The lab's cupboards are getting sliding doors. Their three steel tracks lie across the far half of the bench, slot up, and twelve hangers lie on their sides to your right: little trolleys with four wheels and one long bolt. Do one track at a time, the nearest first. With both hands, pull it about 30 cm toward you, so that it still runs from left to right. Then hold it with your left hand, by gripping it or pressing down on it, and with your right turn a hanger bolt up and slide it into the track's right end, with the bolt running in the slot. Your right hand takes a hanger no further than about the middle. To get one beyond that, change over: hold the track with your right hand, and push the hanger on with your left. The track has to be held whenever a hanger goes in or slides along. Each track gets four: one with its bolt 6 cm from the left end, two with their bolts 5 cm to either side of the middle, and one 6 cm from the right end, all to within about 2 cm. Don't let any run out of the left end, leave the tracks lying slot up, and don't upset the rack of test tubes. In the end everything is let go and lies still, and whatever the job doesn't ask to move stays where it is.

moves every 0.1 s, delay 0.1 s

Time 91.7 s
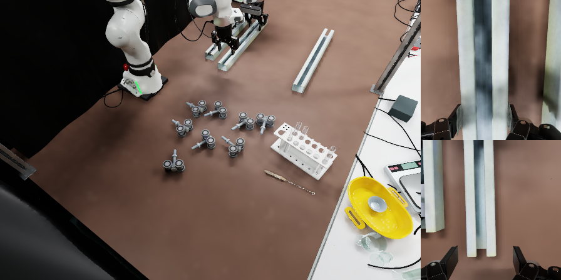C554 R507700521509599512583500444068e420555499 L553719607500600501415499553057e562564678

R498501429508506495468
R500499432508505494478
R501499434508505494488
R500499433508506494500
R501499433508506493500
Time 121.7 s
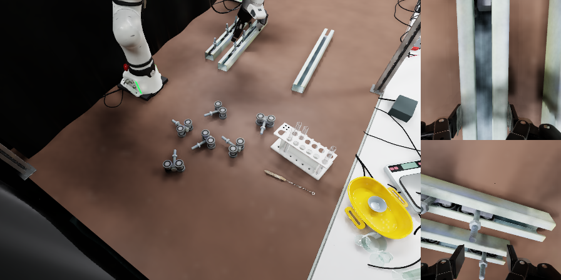C554 R515695546466594502495500400066e445565505 L552719607500600501415499553057e562564678

R478502468502457479508
R480505468506457480500
R480504468509457481500
R481511469512460484500
R482519472513462487500
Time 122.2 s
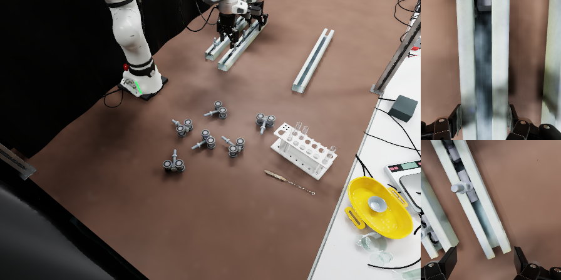C554 R506696530502600501568500427074e425556501 L552719607500600501415499553057e562564678

R488534482510473492500
R493542489507482494500
R496547495504493497500
R501542501
R503523503
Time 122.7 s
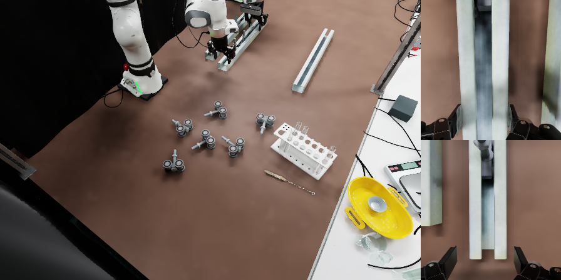C554 R502716525508599512585500447074e432558502 L552719607500600501415499553057e562564678

R502511501
R500502499500500500460
R500501500500500500460
R500501500500500500460 L500500500499500500515
R500500500500500500470 L500500500499500500515
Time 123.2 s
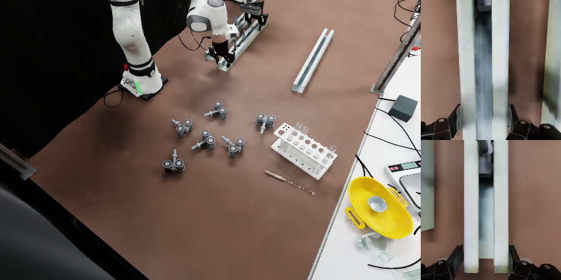C554 R502719525508599512585500447056e438561504 L552719607500600501415499553057e561564679

R499501501500500501474 L500499500500500500515
R498501501500500501474 L500499503501500499508
R499501501500500501474 L499484502
L499470502
L500454504
